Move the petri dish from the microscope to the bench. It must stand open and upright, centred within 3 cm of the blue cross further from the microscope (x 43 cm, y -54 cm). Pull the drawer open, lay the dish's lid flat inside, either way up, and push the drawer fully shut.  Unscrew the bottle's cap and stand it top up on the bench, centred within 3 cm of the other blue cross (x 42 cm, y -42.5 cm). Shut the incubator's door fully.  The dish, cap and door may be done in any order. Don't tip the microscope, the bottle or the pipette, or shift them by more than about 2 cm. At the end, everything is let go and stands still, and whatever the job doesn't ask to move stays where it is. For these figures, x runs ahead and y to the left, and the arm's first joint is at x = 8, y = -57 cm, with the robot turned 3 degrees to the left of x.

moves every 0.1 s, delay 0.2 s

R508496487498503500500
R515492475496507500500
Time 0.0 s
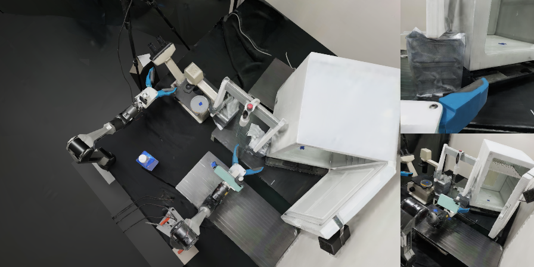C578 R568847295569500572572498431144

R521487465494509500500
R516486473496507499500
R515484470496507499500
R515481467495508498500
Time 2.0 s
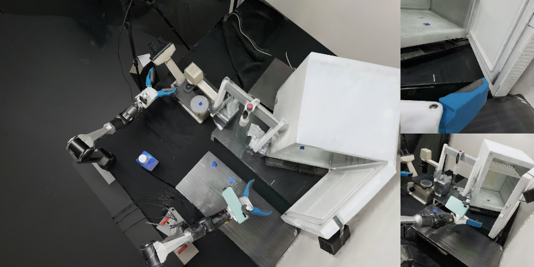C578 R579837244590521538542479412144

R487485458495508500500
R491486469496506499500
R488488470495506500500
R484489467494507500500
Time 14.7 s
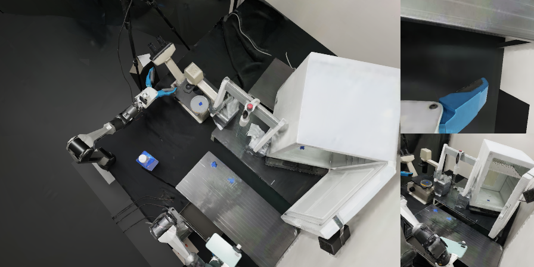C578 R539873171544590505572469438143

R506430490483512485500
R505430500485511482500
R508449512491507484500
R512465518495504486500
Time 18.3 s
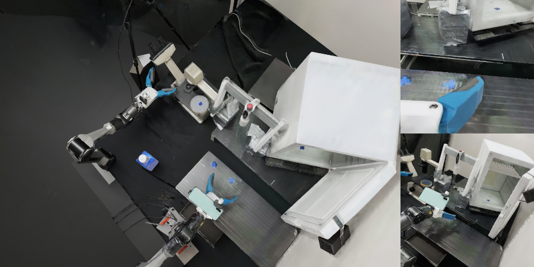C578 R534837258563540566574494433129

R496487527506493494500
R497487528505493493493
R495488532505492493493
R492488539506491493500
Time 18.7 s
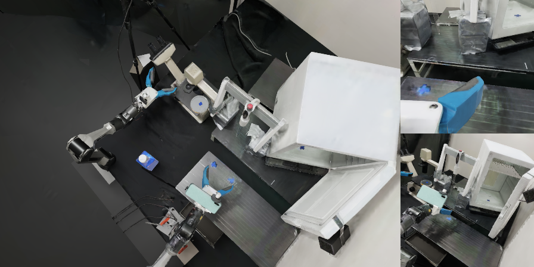C578 R528836269556536575580501440127

R495488530506493493500
R496489531506493492500
R495491534505493491500
R492492540505491491500
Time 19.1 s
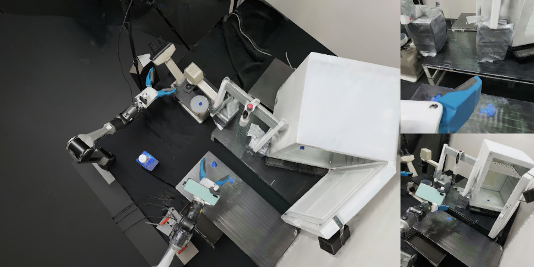C578 R524836280548532582585504448122

R495491531504493491500
R492491530505494491492
R488494532505493491492
R483494537506493490500
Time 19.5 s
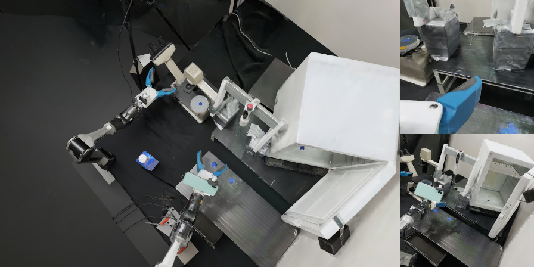C578 R520839291542529586589505455120

R489492529505495491500
R490492527505499491500
R488492529505501491500
R485493533504502490500
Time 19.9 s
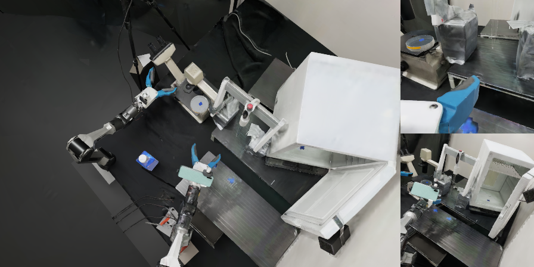C578 R512841301534525590593505463115

R494492525504503491500
R495488526504506491500
R492484531505508492500
R488484536505510492500
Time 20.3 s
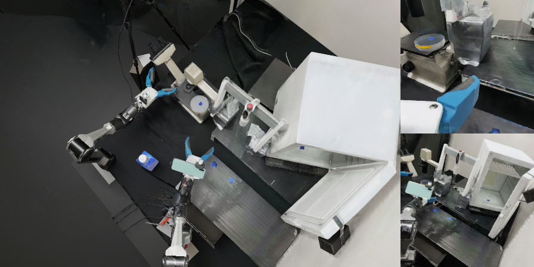C578 R505845309534524591593504464115

R494484527504509492500
R494484526504510492500
R492484530504511492500
R489485533504512492500
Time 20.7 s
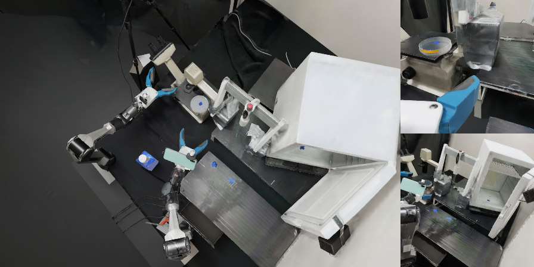C578 R498846320542522588590503457115

R492485527503510493500
R495485523503509493500
R497484520503508493500
R498483519503508493500
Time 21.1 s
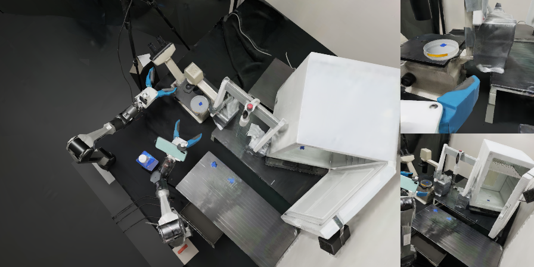C578 R491847330551521584585502448115

R498484516503507493500
R500483513503505493500
R502483511503504494500
R503482510502504494500
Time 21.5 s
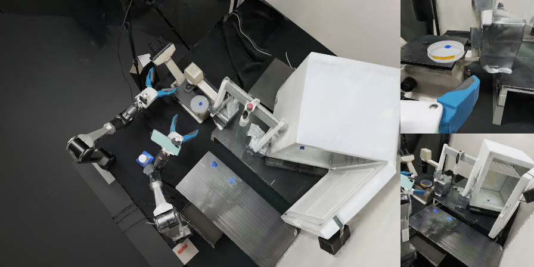C578 R488848335557520580581501442115

R503482509502504494500
R503482509502504493500
R503483509502504493500
R504483507502503493500
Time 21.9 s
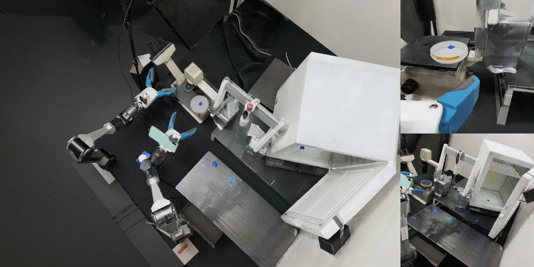C578 R486848338560519578579501439115

R506482504502502494500
R508482502503501494500
R508481502503501494500
R508481502503501494500
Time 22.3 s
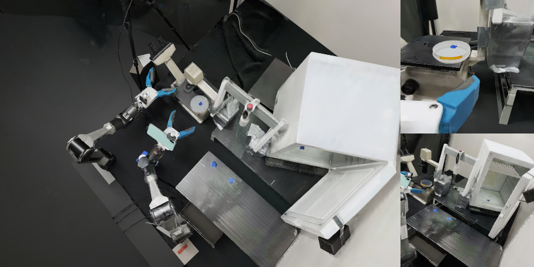C578 R485849339561519576578500437115

R508481502502501494500
R506483502502501495500
R503486503502500496500
R503491502
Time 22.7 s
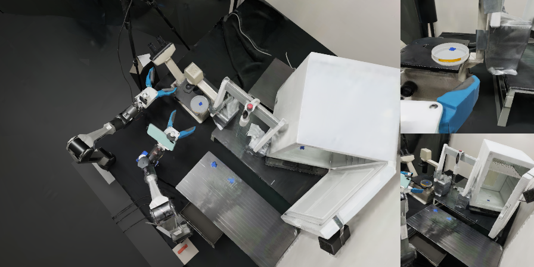C578 R486848339562518576577499437115

R502496501
R502499500
hold
hold
